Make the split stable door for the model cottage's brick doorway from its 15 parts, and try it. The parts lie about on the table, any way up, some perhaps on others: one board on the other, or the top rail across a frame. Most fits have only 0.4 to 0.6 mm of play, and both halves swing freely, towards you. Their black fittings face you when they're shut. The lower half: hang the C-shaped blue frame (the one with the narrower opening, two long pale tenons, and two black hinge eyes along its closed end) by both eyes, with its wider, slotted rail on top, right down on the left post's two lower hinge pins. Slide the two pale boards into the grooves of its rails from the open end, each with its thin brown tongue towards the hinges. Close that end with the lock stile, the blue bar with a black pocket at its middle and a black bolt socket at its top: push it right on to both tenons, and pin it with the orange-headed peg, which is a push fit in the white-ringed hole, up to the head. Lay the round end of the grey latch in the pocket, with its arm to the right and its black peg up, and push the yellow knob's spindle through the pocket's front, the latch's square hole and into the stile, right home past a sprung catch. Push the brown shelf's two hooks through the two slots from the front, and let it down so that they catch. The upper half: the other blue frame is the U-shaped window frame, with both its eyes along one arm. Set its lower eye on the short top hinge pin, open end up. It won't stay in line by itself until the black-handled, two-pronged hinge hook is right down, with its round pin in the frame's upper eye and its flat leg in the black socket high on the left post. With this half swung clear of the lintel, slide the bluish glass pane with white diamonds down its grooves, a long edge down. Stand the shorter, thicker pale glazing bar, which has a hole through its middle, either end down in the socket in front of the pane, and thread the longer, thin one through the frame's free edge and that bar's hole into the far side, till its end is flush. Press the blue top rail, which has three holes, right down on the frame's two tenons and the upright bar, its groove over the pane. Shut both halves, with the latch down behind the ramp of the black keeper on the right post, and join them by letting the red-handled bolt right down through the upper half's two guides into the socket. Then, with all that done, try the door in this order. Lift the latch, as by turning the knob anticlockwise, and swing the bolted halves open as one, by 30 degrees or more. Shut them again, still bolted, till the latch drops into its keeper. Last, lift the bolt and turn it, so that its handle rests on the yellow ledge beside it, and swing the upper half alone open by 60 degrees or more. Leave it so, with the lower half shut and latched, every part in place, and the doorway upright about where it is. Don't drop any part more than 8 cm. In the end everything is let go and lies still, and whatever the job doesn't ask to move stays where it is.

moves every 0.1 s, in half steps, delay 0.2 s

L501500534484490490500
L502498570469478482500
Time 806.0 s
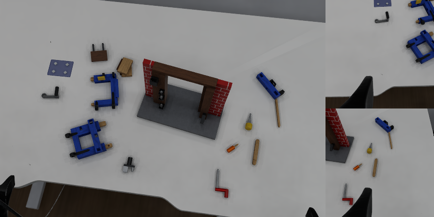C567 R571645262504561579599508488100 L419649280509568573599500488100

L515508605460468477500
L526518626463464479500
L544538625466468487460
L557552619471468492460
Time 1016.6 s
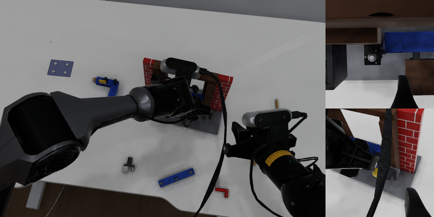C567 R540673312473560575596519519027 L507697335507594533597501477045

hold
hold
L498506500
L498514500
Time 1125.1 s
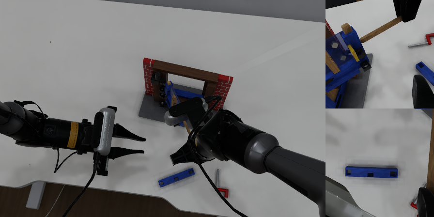C567 R517685303493598518592499539004 L486683305592540499489521403019

R493498507
R493500507
R495502505
R495500505
R495500505
R495500505
R496500503
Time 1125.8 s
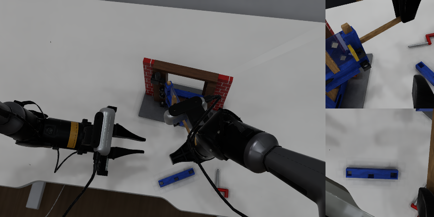C567 R517685303493598518592499539004 L486683305592540499489521403019

hold
hold
hold
hold
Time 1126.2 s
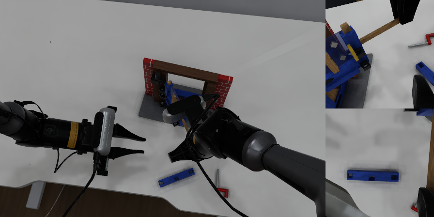C567 R516685304493598519592499539004 L486683305592540499489521403019

R495500509
R493500519
R489498526
R490498530498502500500
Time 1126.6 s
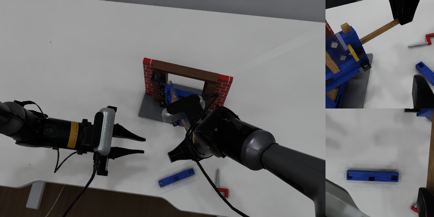C567 R516685305493598518592499539004 L486683305592540499489521403019

R490498530
R490498532
R490498532
R490498532498500500500
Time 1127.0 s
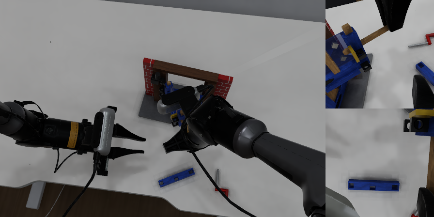C567 R513685309493598517592499539004 L486683305592540499489521403019

R495498521
R500498512
R501498506
R501500504
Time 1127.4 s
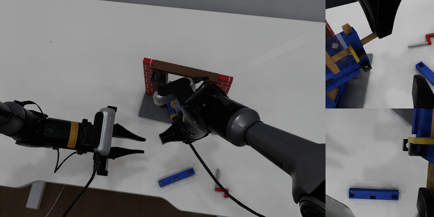C567 R512685313494598516592500539004 L486683305592540499489521403019

hold
R501500504
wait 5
R495500507
R492500513504502499500
R493500511
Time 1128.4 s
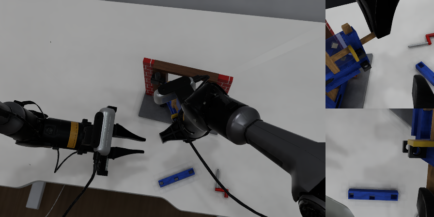C567 R512685314493598516592500539004 L486683305592540499489521403019

R497500506
hold
hold
hold
